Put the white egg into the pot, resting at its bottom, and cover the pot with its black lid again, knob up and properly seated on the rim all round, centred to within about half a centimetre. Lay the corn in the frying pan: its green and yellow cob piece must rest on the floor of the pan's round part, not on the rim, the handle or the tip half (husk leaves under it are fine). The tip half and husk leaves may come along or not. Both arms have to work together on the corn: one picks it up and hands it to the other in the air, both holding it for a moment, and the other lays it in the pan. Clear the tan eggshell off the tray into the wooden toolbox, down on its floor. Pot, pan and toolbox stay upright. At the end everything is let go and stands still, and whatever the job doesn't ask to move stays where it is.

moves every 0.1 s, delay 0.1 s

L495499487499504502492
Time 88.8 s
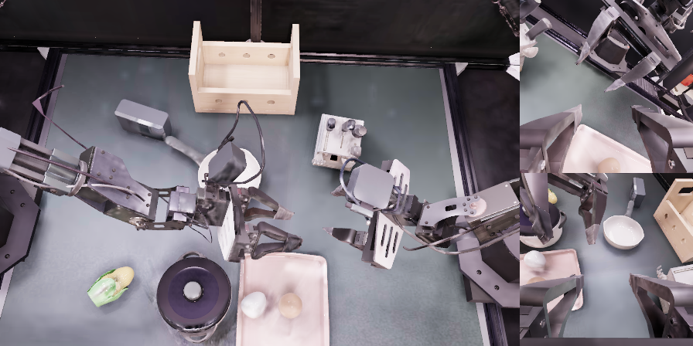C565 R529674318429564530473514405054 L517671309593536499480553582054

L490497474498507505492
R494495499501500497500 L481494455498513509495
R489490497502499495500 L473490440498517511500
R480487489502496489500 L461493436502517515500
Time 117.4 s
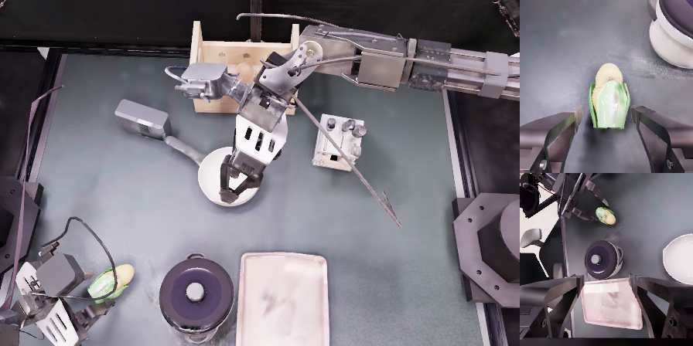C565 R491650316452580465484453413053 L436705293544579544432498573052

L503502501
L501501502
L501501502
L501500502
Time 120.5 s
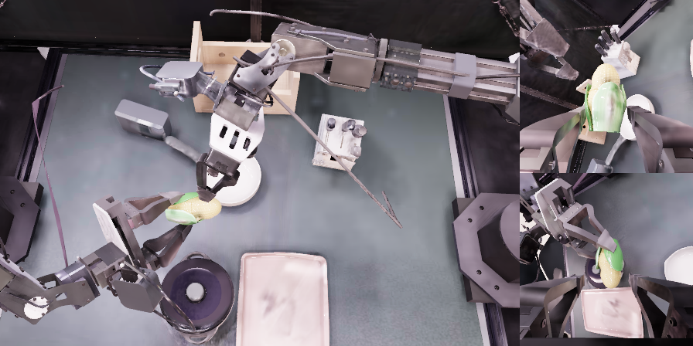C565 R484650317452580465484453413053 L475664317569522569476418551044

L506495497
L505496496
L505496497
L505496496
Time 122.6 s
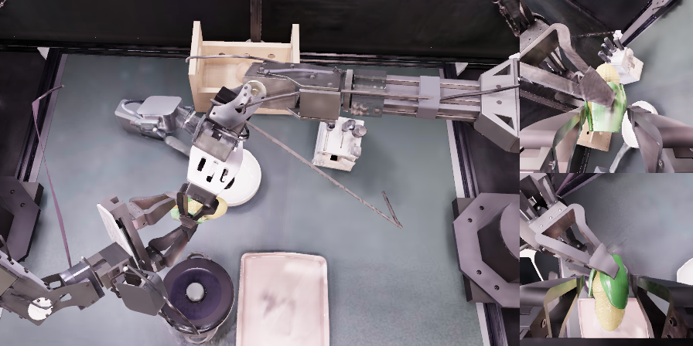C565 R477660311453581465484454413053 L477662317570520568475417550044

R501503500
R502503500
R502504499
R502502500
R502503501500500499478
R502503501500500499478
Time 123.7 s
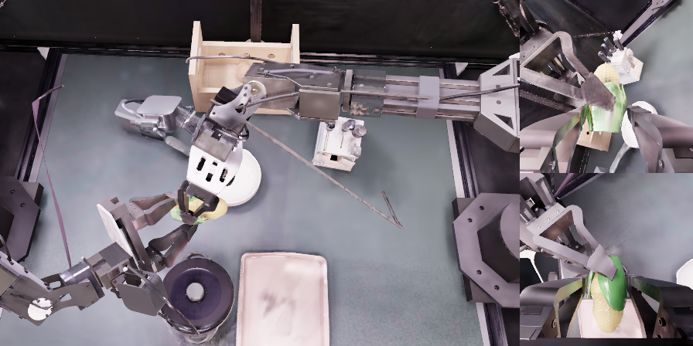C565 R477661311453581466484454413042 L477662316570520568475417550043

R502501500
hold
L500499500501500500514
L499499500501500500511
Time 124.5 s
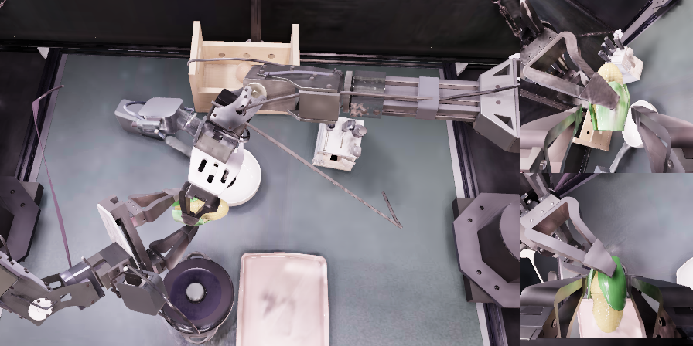C565 R478662311453581466484454413042 L477662317570520569475417550053

R505487507 L475492477
R512477513 L467491470
R510485528505495509490 L462486477500506501500
R506501540509490515490 L461480487500509501500
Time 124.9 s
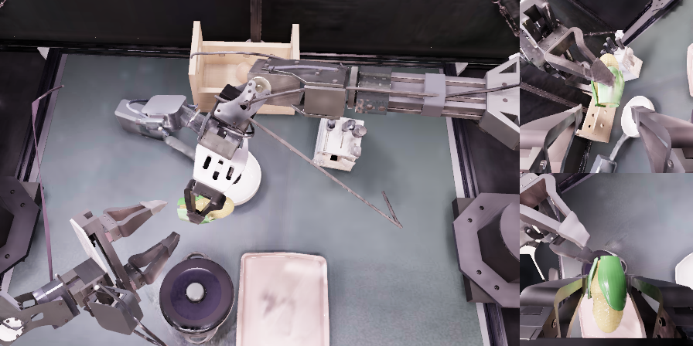C565 R480659312454581465487454412042 L469659310570519568474417550053

R501532549514488518490 L469481498500509501500
R499553552517487519490 L477486503500508501500
R502562550520489516490 L487495502501506502500
R507566548520492513490 L493501500501503502500
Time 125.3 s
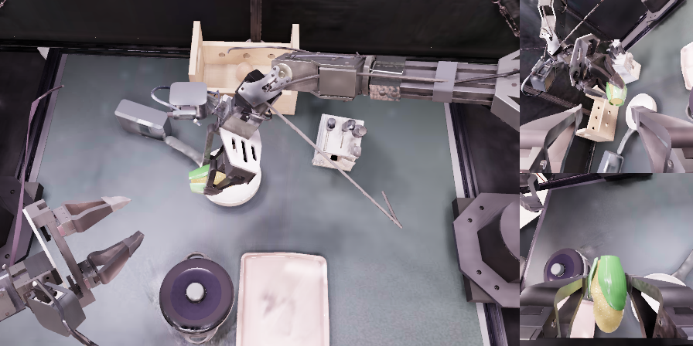C565 R482671329442576471514474404042 L459651309576519562478418553053

R509562540516495508490 L497504498501502502500
R511556533513497505490 L498504497
R508547521508500502490 L498503498
R506541514504501500490 L498503498
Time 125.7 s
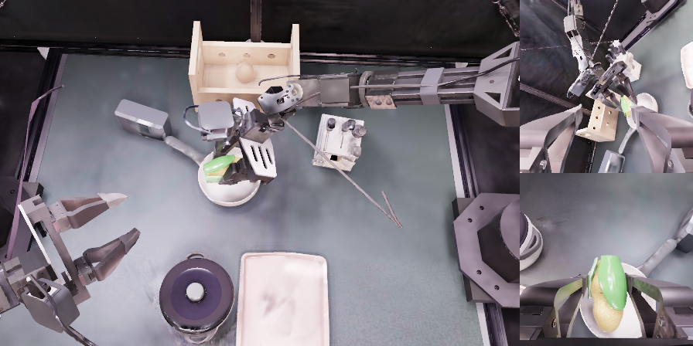C565 R484691342436575482526498403042 L459651309576520562479418553053

R504533507 L498503498
R503528503 L499502498
R500519503498503500490 L500502499
R498513504499503501490
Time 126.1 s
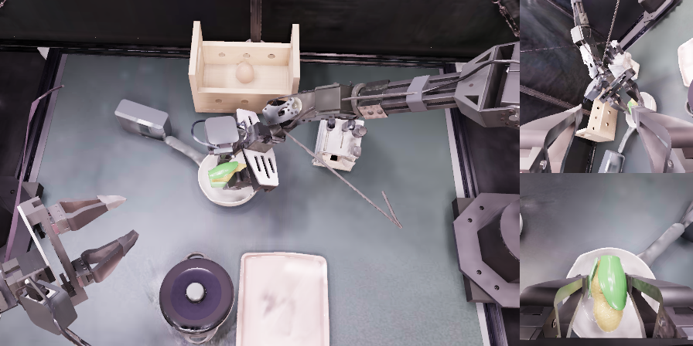C565 R485700344436575484527502404042 L458652309577520561480417553053

R499508504
R501506503
R502506502
R502506502
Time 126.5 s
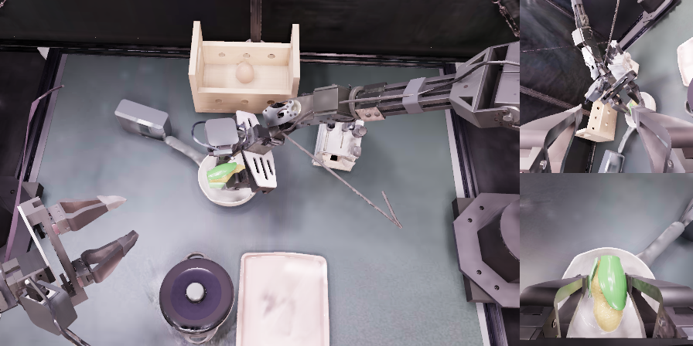C565 R484701344434574485526503403042 L458652309577520560480417553053

R502506503
R502505502
R501503502
R501501502
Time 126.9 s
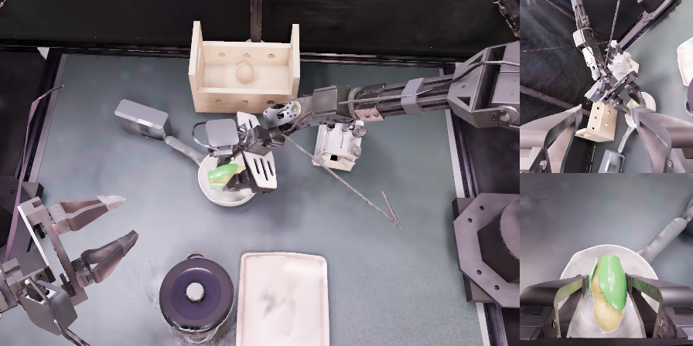C565 R485703344435574485525502403042 L458652309577520560480417553053

hold
hold
hold
R500499500499500500514
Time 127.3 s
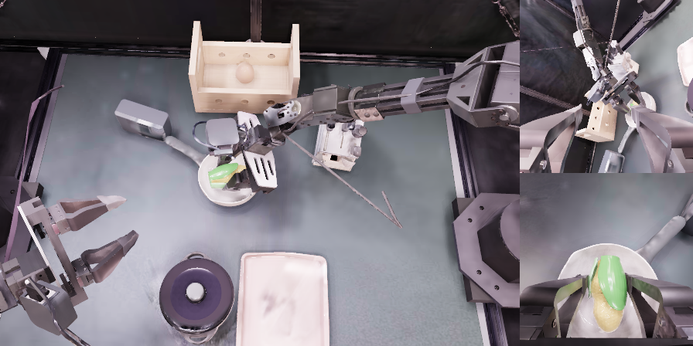C565 R485703345435574485525502403042 L458652309577520560480417553053

R500499500500499500513
R499498501500500500508
R499498500
R497488500
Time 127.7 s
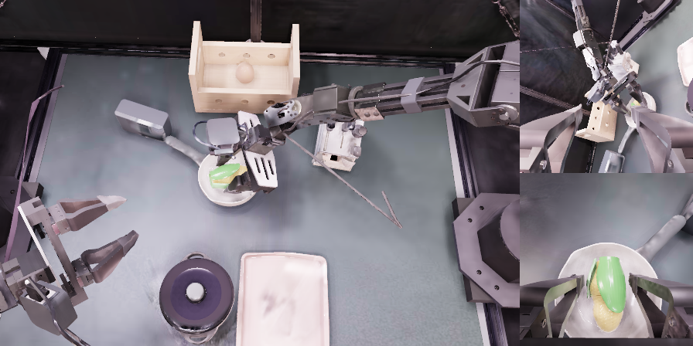C565 R485703345435574484525501403053 L458652309577520560480417553053

R496478501501500502500
R495462505502500503500
R495449510502501503500
R497443519502503503500
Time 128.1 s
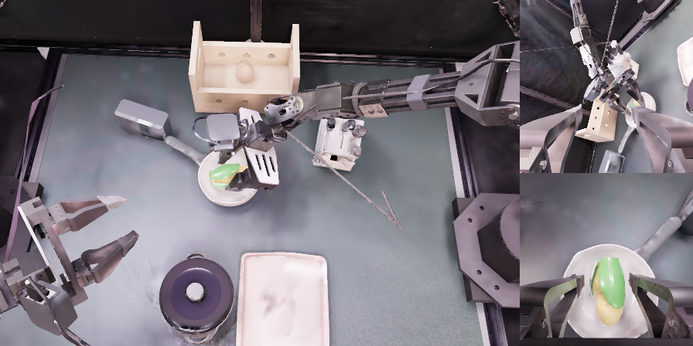C565 R486698345436575485523500403053 L458652309577520560481417553053

R500443528503505503500
R502455527503505503500
R503466522502503502500
R500478512
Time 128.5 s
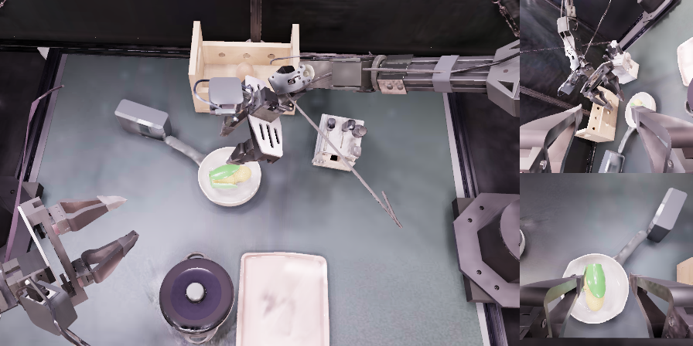C565 R488685352435575488518500402053 L458652309577520560481417553053

R497483506
R495486503502500503500
R495486502502500503500
R495486502502500503500
R495487502502500503500
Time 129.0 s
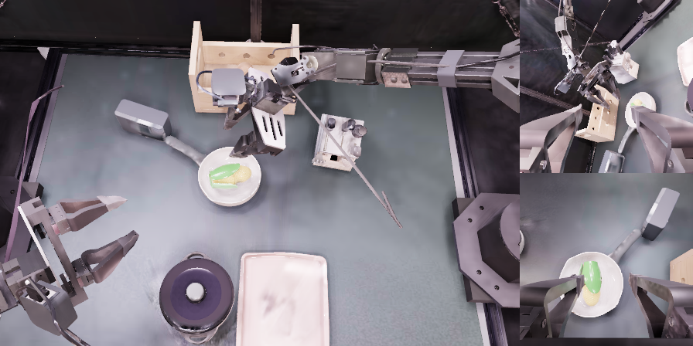C565 R489683354436576489517500401053 L458652309577520560481417553053

R496489502
R497493501
R498496501
hold
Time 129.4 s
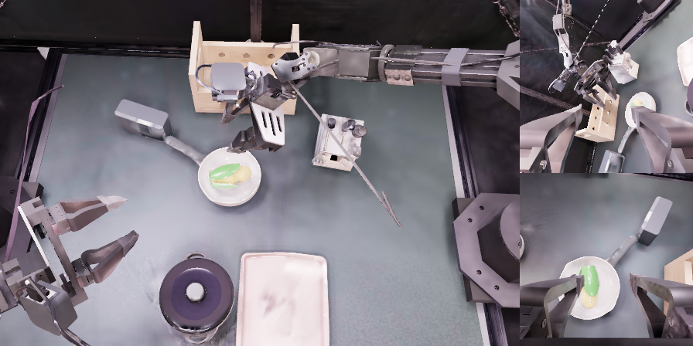C565 R488680354434574490517502401053 L458652309577520560481417553053

hold
hold
hold
hold
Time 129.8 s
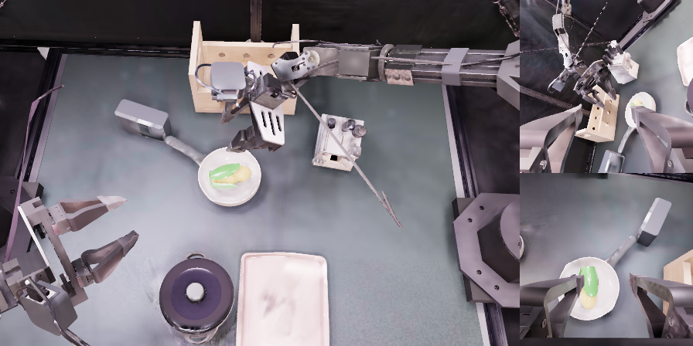C565 R487680354434574490517502401053 L458652309577520560481417553053

hold
hold
hold
hold
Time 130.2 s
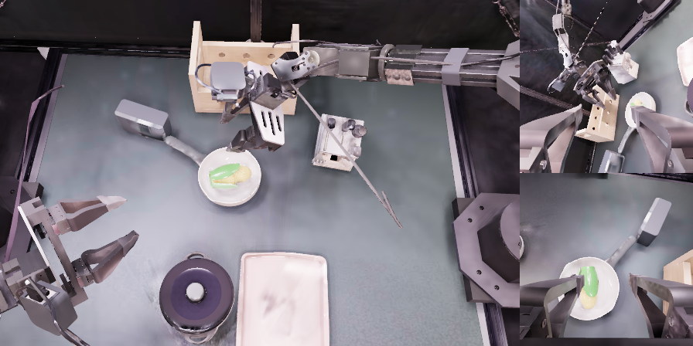C565 R487680354434574490517502401053 L458652309577520560481417553053

hold
hold
hold
hold
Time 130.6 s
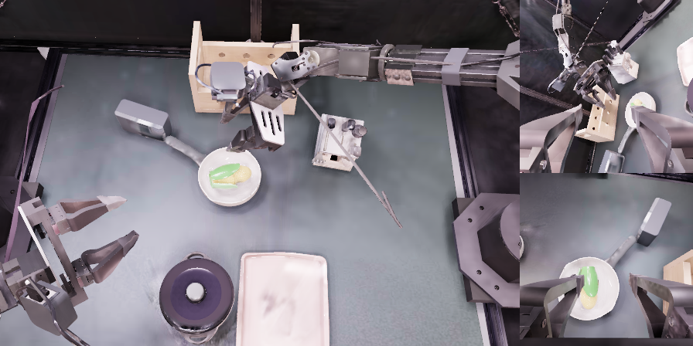C565 R487680354434574490517502401053 L458652309577520560481417553053

done
